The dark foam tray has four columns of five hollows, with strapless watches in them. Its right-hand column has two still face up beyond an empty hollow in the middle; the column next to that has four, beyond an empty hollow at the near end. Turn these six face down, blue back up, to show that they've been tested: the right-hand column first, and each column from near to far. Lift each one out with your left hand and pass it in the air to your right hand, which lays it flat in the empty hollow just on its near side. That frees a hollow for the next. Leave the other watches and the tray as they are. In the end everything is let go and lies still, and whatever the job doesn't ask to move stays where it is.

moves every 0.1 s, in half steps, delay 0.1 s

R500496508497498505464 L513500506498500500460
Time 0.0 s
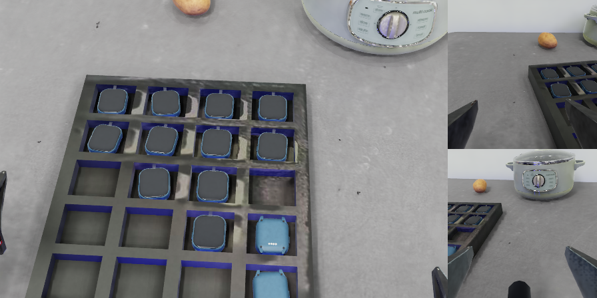C554 R558623305482524595598511516088 L431626335522525594597498477088

R497494515496496511464 L527500511496500501460
R493482528492492524477 L555496524492496501468
R489472539489488537495 L576488534492494500488
R484466546485484550500 L599470548489490498500
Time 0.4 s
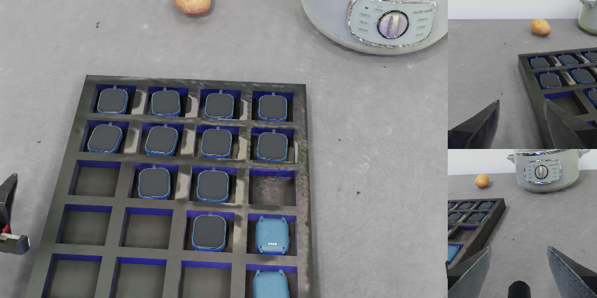C554 R558624309475530592595525517052 L441633336524537590597500474042

R480468546483480558500 L617452561489488494500
R478472545479478563500 L628466563479486496500
R478476543477478563500 L629482557471486497500
R477478541475478564500 L626498551462488501500
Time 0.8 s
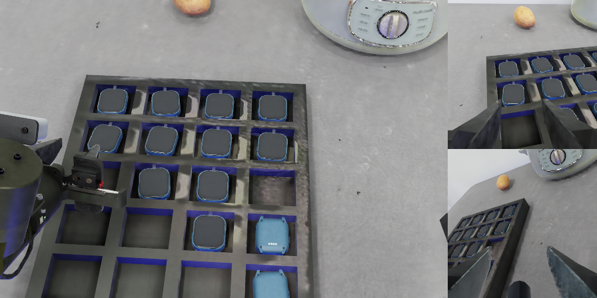C554 R555620318454530583576561520052 L464628347518550585598498481042

R477480541475478564500 L625508548456488504500
R475484539475478564500 L622516542450488505500
R475484539475478564500 L621524536447490508500
R473484542475480562500 L616532533447490508500
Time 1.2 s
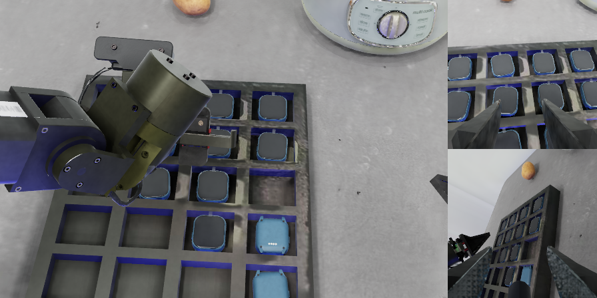C554 R552619326433521571542590513052 L489632355510574567599497488042

R472486546475480562500 L613540529445490508500
R472488544478482555500 L597546520455490509500
R471490540481484548500 L584548515467492506500
R475490531488488533500 L556540508481496506500
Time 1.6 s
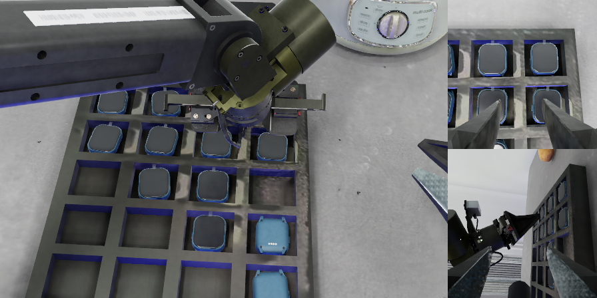C554 R548618335421506562508600501052 L509640361504590544600499494042

R482494524492492522500 L538530505493498503500
R490496512496496511500 L517512505
R494500503497498505500 L511502506
L505496507
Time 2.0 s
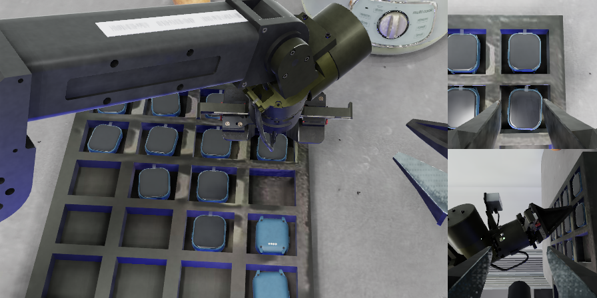C554 R546617338419500559499600497052 L513644360503591540600499495042

L503496507
L503498506
L503498507
L501500506
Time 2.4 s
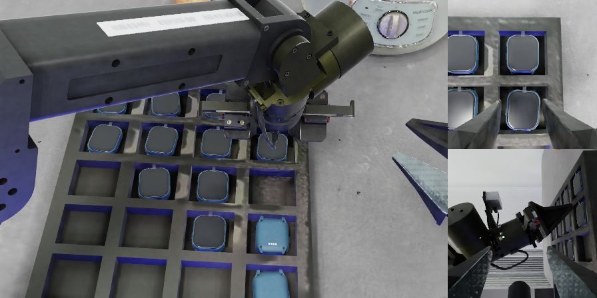C554 R546617338419500559499600497052 L514643361503591541600499495042

hold
hold
hold
hold
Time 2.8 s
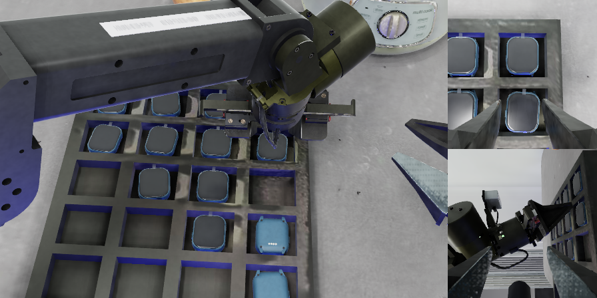C554 R546618338419500559498600497052 L514643361502591541600500495042

hold
L502508500500504500500
L504514499500508500500
L504520499500508500500
L504520499
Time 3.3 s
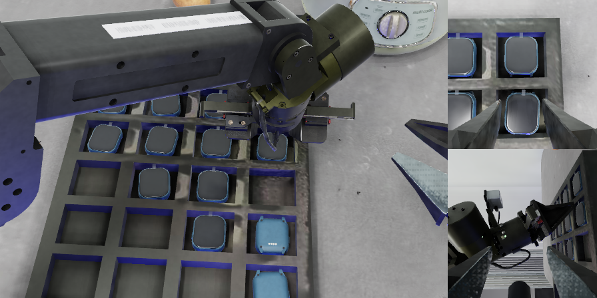C554 R546618338419500559498600497052 L514645361503591541600500492042

L504520499
L502520498
L502520498
L502518498
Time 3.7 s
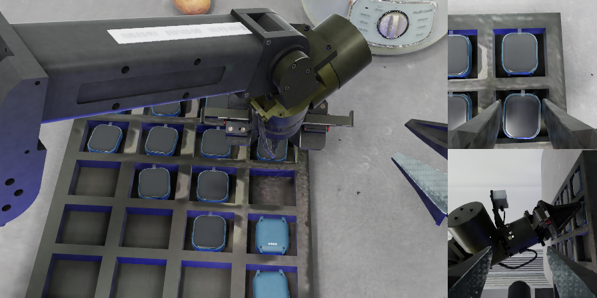C554 R546618338419500559498600497052 L514648361503591542600500492042

L504516497
L504514497
L502510498
L501508496
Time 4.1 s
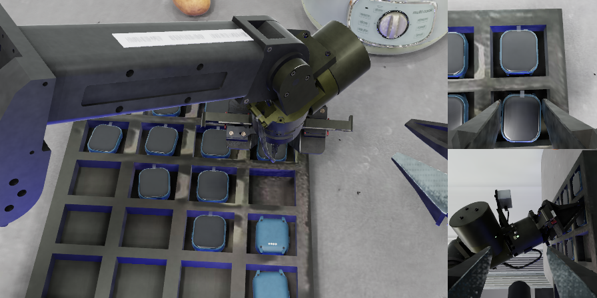C554 R546618338419501559498600497052 L514650361503591542600500492042

L501506496
L502504498
L502504498498502498485
L502504498498502498485
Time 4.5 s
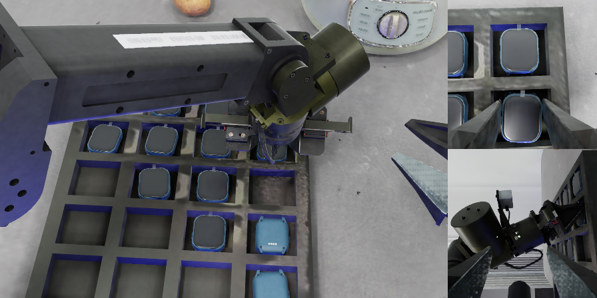C554 R546618338419501559498600497052 L514650361503591542600500492038

L502504498500502500490
L502502498500502500491
L500502498500500500491
L500490498
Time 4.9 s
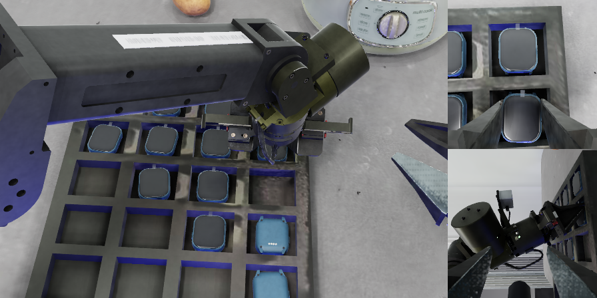C554 R546618338419501559498600497052 L514650361504591542600500491038

L500480498
L498462498497500496490
L498444500499500492490
L499438496494504471490
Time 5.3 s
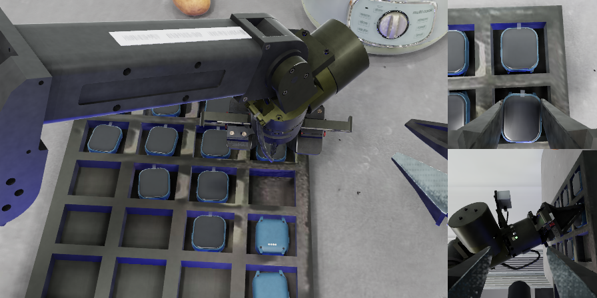C554 R546618338419501559498600497052 L514647360505592540600498491038

L499442494491508453490
L502450498488510437490
L504454501489510431490
R492500501 L509454496489512429490
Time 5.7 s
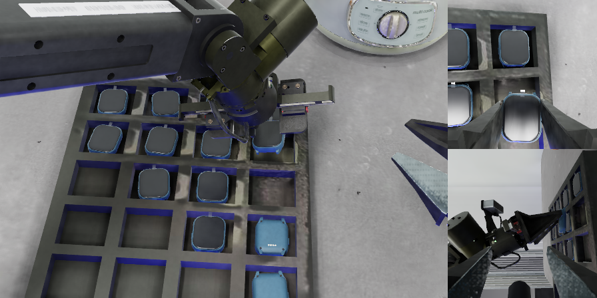C554 R546618338419501559498600497052 L512639358537588530593464489038

R484500503 L513450493488512427490
R469500506 L513448491488512427490
R458500512 L509446492488512427490
R436500516 L506444491488512425490
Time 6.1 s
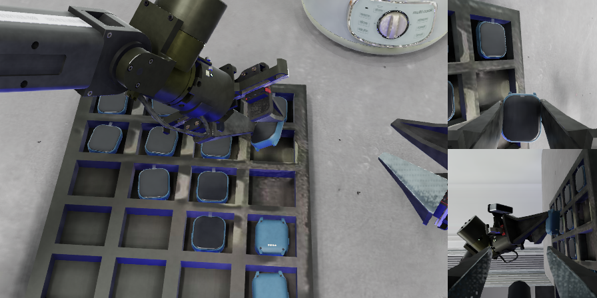C554 R539618338418501557498600497052 L512634356573566518568428490038

R422500519 L504442489488512425490
R416500520 L502438487490512425490
R419500522 L499434484490512427490
R432502519 L495438483492512434490
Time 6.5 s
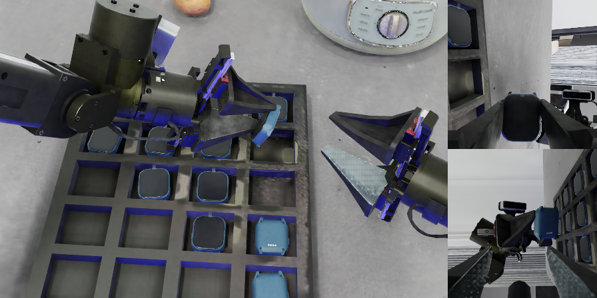C554 R523618341418501557498600497052 L512628353595529509530405496038

R444502517 L492438481493510442490
R466502513 L493446485496508458490
R478500510 L493456487498506470490
R493502507 L497470493499504484490
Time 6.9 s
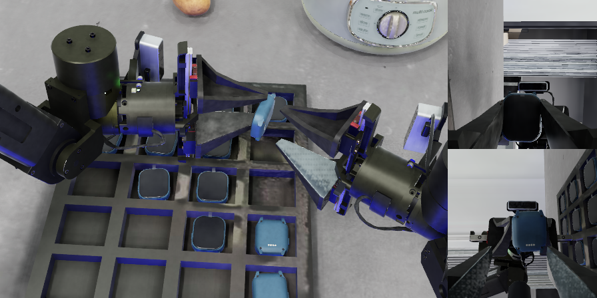C554 R514618343418501558498600496052 L511621350600503504503400501038

R499500504 L497482496500502492490
L500488498
L500490500
L500492500
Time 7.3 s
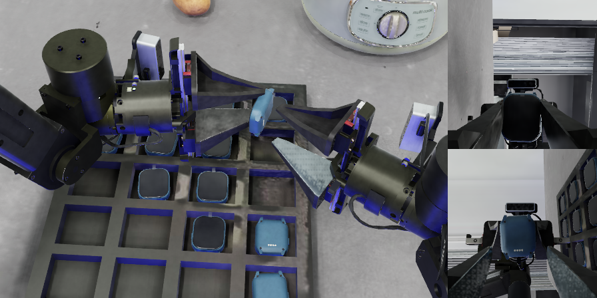C554 R514618343418501558499600496052 L511619350600500503500400502038

L500492500
L500494500
L500494500
L500496500
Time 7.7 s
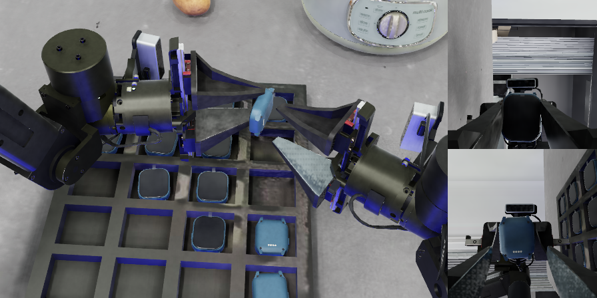C554 R514618343419501558499600497052 L511619350600500503500400501038

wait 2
R494498499504500499500
R487496498
R478496502507500497500
R474498511509500496500
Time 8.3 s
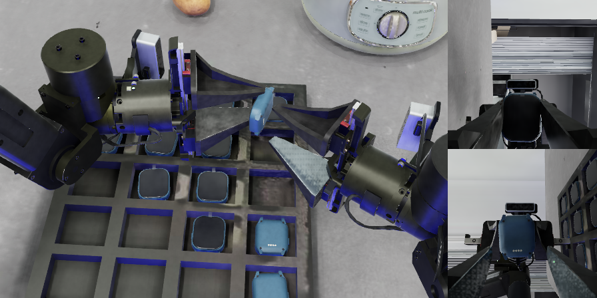C554 R512617343419500558500600499052 L511619350600499503499400501038

R476500515506500497492
R484500511502500500492
R491502508500502500479
R496504503500500500483
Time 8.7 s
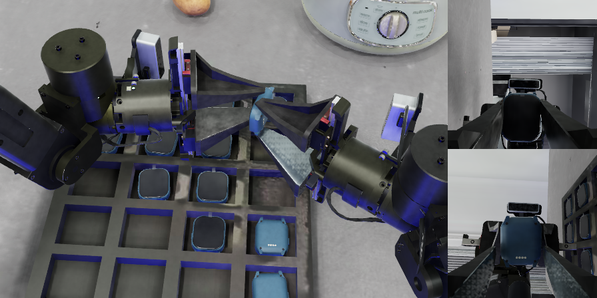C554 R508617345419499559501600502037 L511619350600499503499400501038

R498502502500500500491
R500502500500500500491
R500502500500500500491
L500498500500500500514
L498500500500500500512
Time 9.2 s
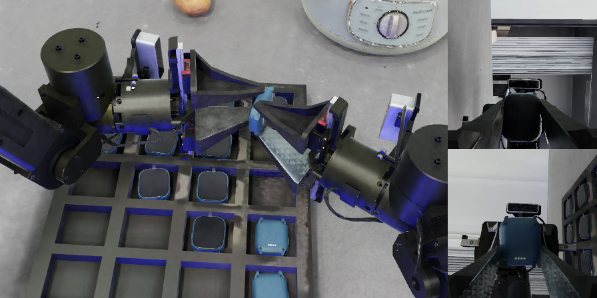C554 R508617345419499559501600502037 L510618350600499503499400501040

L491500504500500500508
L485502507
R502500500499500492490 L463504517
R504502499497498486490 L447504522
